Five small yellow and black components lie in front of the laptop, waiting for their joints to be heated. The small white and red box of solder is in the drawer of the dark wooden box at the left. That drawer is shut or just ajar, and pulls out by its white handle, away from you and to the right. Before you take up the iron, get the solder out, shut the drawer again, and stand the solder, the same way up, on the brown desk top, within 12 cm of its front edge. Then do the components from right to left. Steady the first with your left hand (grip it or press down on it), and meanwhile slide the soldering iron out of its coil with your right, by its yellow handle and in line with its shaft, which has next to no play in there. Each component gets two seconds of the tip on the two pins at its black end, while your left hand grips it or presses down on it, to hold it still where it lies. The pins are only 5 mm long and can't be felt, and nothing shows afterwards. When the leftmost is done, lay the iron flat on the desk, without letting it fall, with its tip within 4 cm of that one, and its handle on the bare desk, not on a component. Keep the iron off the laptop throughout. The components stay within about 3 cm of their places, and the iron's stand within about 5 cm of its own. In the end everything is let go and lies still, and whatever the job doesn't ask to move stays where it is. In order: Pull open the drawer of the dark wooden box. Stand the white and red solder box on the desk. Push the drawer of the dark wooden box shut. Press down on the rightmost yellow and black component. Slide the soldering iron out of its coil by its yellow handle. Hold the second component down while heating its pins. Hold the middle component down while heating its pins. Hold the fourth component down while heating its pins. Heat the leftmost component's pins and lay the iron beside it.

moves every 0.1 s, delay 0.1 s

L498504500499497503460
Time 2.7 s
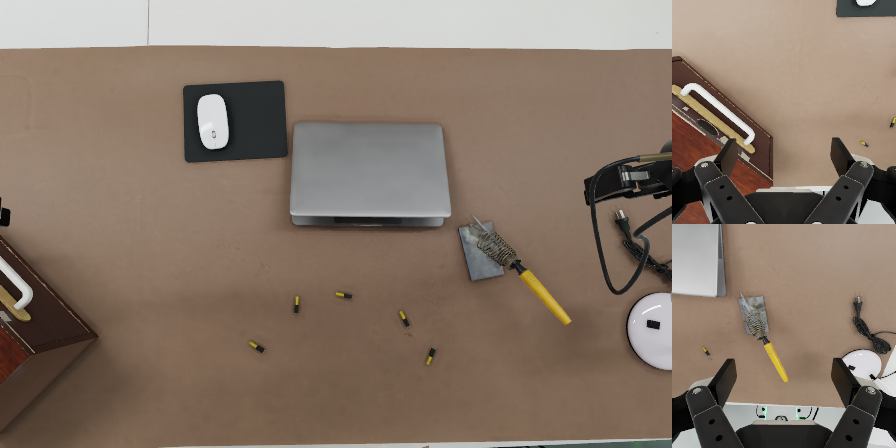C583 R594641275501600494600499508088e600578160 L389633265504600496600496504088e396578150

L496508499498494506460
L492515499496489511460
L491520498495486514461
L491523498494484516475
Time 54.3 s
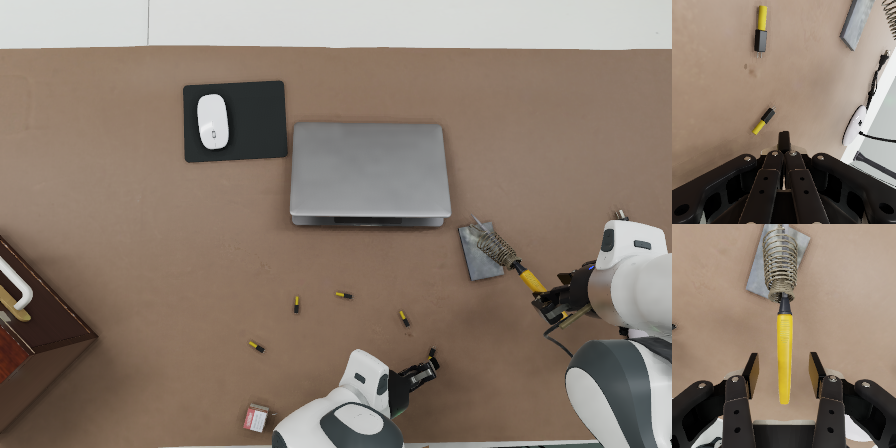C583 R590681244500600500583500555050e601575131 L548707209574563522552425541000e436590159

hold
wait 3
R500505500 L499502500
R500511501 L499505500
R500516501 L499508500
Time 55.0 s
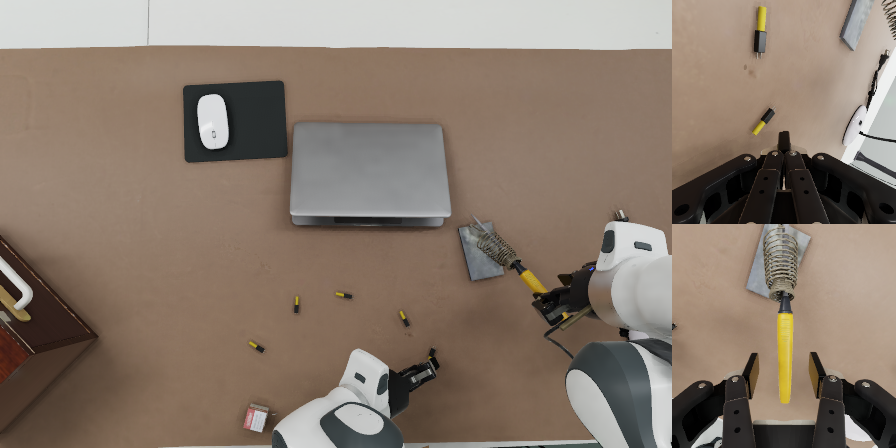C583 R590681243500600500583500555050e601575131 L548707209574563522552425541000e436590159

R500520501 L499510500
R499520502 L499509500
R499519503 L499506500e505501495
R499518505 L499503500e504500493
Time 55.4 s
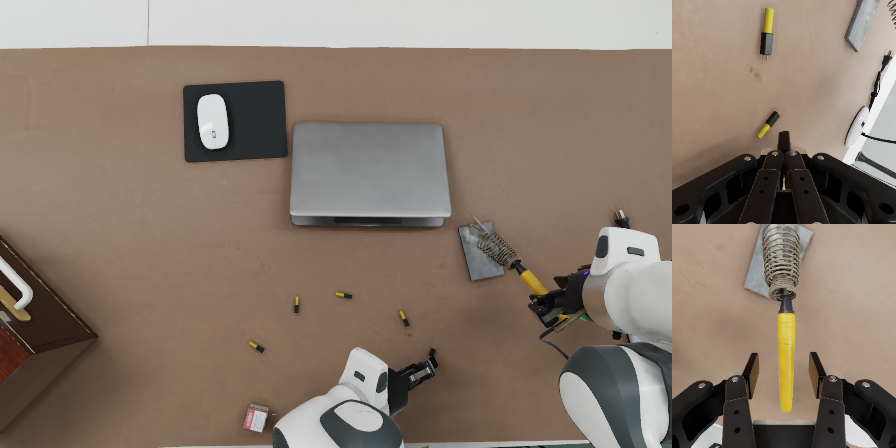C583 R590685242500600501583499555050e601575131 L547709209574564522552425541000e437591159

R498514506 L499502499
R498513506 L499501497
R498513506 L499501497
R498514505 L498501499
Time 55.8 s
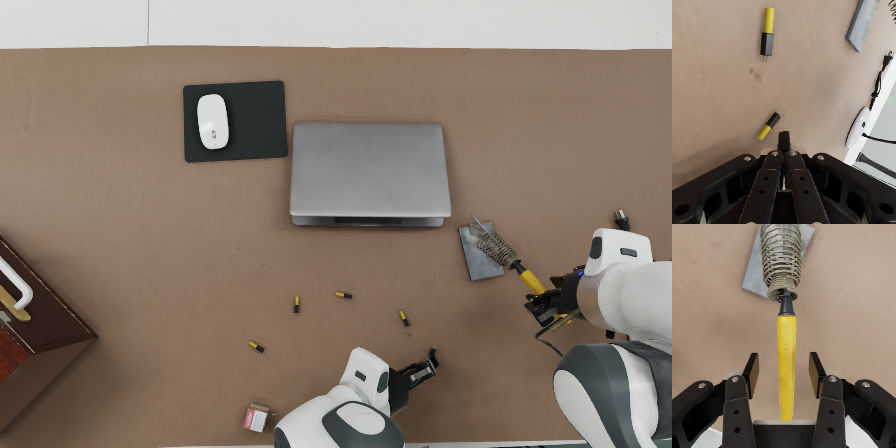C583 R590688242500600501583499555050e601575132 L548709209574563522552425541000e438591157

R498514505 L497501500
R498511505 L497501499
R498509505 L498501498
R498506505 L499499498
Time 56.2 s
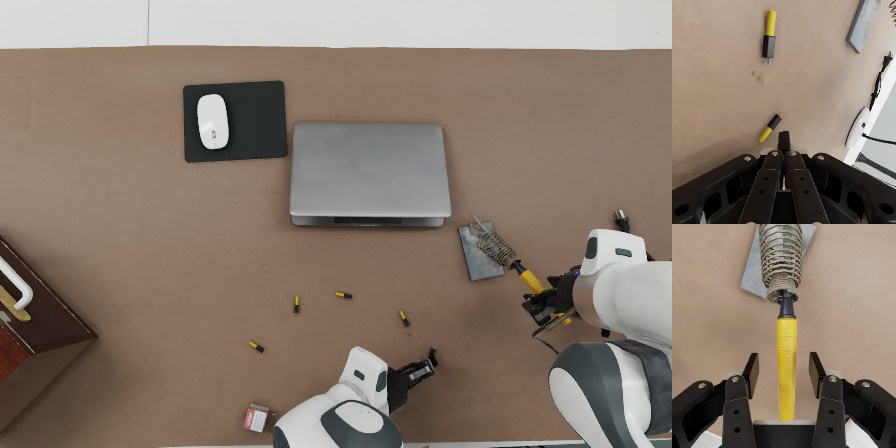C583 R590690242500600501583500555050e601574134 L547710210574563522552425541000e438591157

R498506505 L500498498
R498505505 L500498499
R498505505 L499498500
R499505505 L499498501
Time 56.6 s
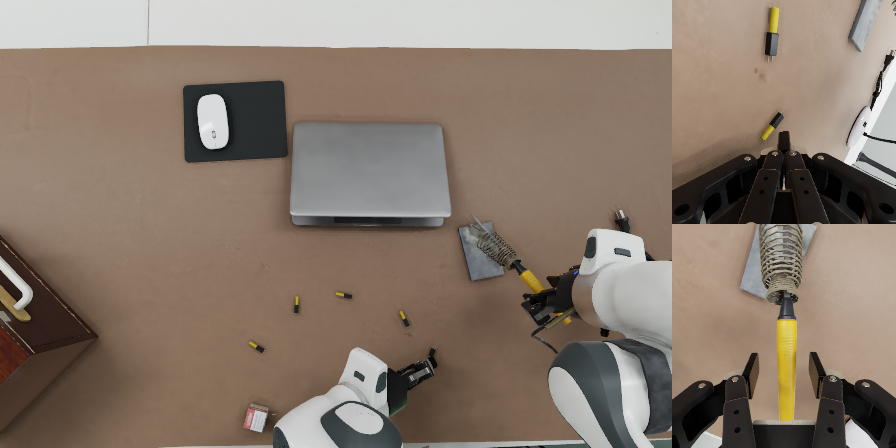C583 R590691243500600501583500555050e601574134 L547710209574563522552425541000e438591157

R499503504 L499498501
R499501504 L499498500
R499499503 L500498500
R499498502 L500498500
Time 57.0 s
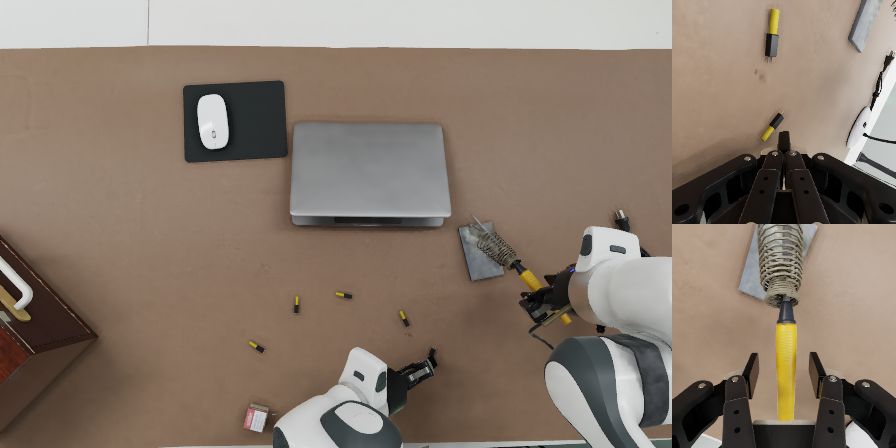C583 R590692243500600500583500556050e600574136 L547710209574563522552425541000e438591157

R500498500 L500498500
L500498500
R501499498 L500498500
R501499498 L500498500
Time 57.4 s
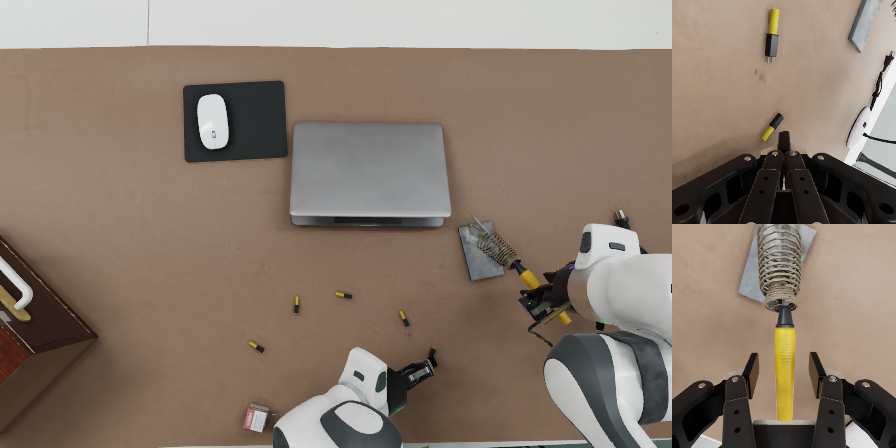C583 R589692244500600501583500556050e600574137 L547710209574563522552425541000e438591157

R501499498
R501499498
R501499498
R501499498
hold
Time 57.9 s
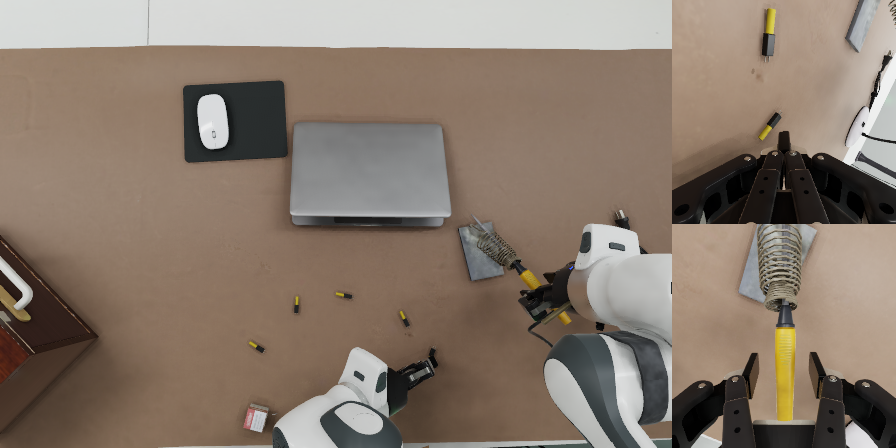C583 R589692244500600500583500556050e600574137 L547710209574563522552425541000e438591157

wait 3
L499502499
L498504499
L498506499
L498506499
L499507500
